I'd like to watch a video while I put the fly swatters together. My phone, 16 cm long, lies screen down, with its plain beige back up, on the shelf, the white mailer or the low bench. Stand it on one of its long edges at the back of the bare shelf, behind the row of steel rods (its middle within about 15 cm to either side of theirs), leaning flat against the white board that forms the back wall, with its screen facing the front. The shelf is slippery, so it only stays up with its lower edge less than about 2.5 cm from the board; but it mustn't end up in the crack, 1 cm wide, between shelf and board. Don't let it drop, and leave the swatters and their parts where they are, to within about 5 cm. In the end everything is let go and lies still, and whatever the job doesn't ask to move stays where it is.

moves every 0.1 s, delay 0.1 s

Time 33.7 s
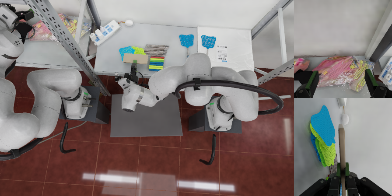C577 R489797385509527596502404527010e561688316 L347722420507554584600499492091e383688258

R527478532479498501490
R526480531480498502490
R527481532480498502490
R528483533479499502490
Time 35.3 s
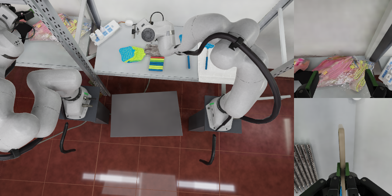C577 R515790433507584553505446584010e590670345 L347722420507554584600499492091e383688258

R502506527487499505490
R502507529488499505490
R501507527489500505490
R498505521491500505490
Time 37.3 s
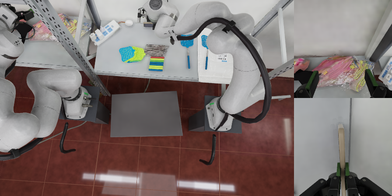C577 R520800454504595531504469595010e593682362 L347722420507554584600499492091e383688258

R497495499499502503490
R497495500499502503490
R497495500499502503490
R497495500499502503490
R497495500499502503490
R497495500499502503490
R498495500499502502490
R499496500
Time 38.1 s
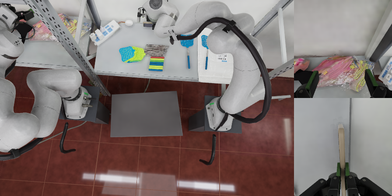C577 R520800454503595530506470595010e593682362 L347722420507554584600499492091e383688258

R500497499
R500498498
R500499498
R501499498
R501499499
R501499499
R501499499
R501499499
R501499499
R501499499
R501499502
R502500505
R501500505
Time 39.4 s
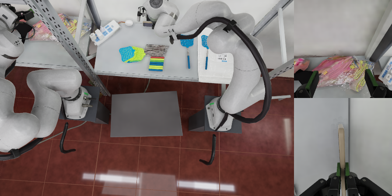C577 R519799454502595530507470595010e593682363 L347722420507554584600499492091e383688258

R501502507
R500503508
R500504507
R499505506
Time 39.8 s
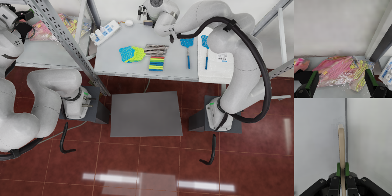C577 R520799456503595530508470595010e594683363 L347722420507554584600499492091e383688258

R499507505
R498506503
R498504503
R499503502
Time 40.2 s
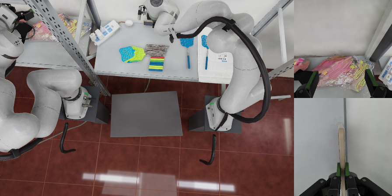C577 R520800457503595530508470595010e593684364 L347722420507554584600499492091e383688258

R499502502
R499501502
R499501502
R499501502
R499502501
R499502501
R499502501
hold
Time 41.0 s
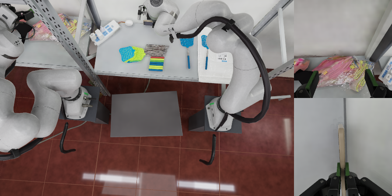C577 R520800457503595530508470595010e593684364 L347722420507554584600499492091e383688258

hold
hold
R500499501501499500514
R500498502502499500505
R500497502504500500500
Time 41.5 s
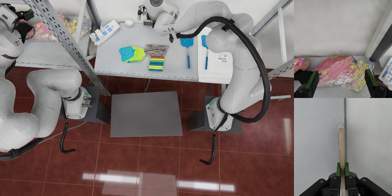C577 R520800457503595530507470595019e593685364 L347722420507554584600499492091e383688258

R501498502506500500500
R502498501508500500500
R502498501509500500500
R503499500508501500500
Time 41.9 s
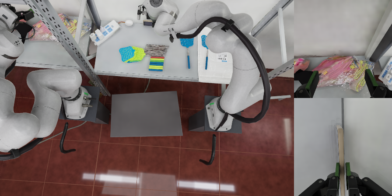C577 R519800459502594534505466594015e593685364 L347722420507554584600499492091e383688258

R504499498508501500500
R505498499508502500505
R506497500508502500505
R507497500507502500500
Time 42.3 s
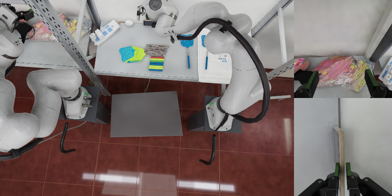C577 R519800460503592539505461592020e591685363 L347722420507554584600499492091e383688258

R507497499507502500500
R506497499507502501500
R506497498507501501500
R506498497507501501500
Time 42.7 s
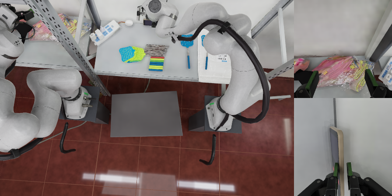C577 R519799462503591542505458590020e590685362 L347722420507554584600499492091e383688258

R506498496507501501500
R506498496506502501500
R506498496506502501500
R506498496505502501500
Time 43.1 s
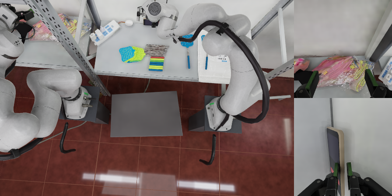C577 R519799463504588547505453588020e589685362 L347722420507554584600499492091e383688258

R506499496505501501500
R506499495505501501500
R506499495505501501500
R505500495505501501500
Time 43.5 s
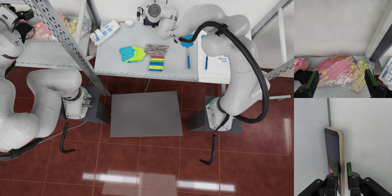C577 R519799463504587550505450587020e588685361 L347722420507554584600499492091e383688258

R505500495504501501500
R505500495503501502500
R505499495503501502500
R505494493502501502500
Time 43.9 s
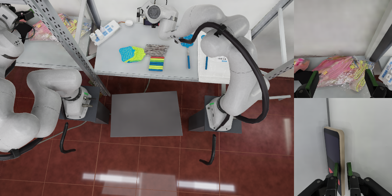C577 R519799464505586551505449586020e588685360 L347722420507554584600499492091e383688258

R505489491
R505487484
R505487477
R505496472
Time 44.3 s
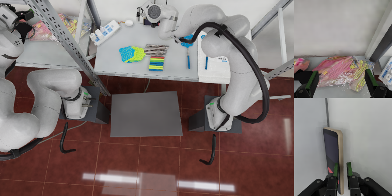C577 R518797463504586552505448585020e588683359 L347722420507554584600499492091e383688258

R506503472
R507507475
R508509482
R508509487
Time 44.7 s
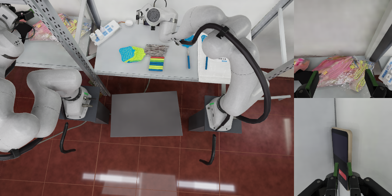C577 R518798458504586551505449586020e588682357 L347722420507554584600499492091e383688258

R508509491
R506509493
R505510493
R504511494
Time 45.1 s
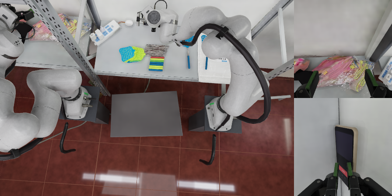C577 R519800456505586551505449586020e587682357 L347722420507554584600499492091e383688258

R503510494
R502508495
R502505495
R502504495
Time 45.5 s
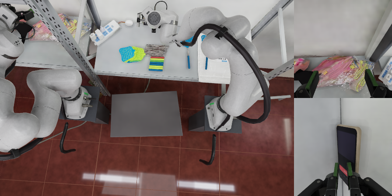C577 R519802456505586551505449586020e587682357 L347722420507554584600499492091e383688258

R502504495
R502504495
R502504495
R502504495
R502503495
R502502496
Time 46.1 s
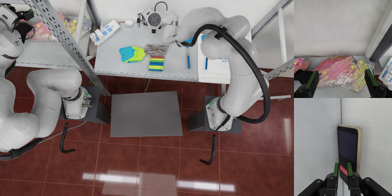C577 R519803455504585552505448585020e587682357 L347722420507554584600499492091e383688258

R502500498
R501498499
R501498500
R501498499
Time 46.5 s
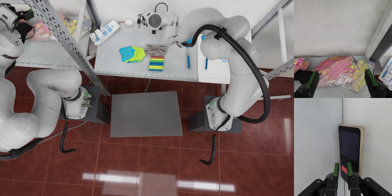C577 R520803455504585552506447585020e586682357 L347722420507554584600499492091e383688258

R501498499
R501498499
R501498499
R501498499
R501498499
R501498499
R501498501
R501498504
R501498506
R501498508
R500498510
R499498512
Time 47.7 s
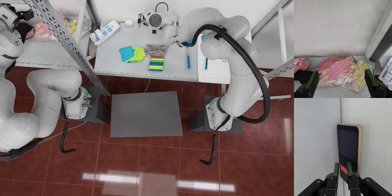C577 R520803456504585553506447585020e586682357 L347722420507554584600499492091e383688258

R498499513
R498500514
R498501512
R497503510
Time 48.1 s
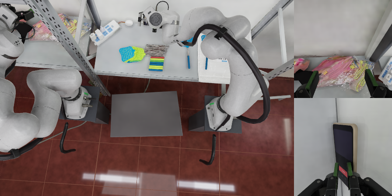C577 R521801458504584553508446584020e587682357 L347722420507554584600499492091e383688258

R497504508
R496504507
R496504507
R496504507
R496505507
R497505506
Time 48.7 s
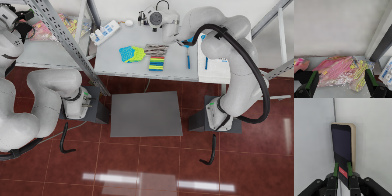C577 R521801459504584554507446584020e587682357 L347722420507554584600499492091e383688258

R497505505
R497505504
R496504504
R496504504
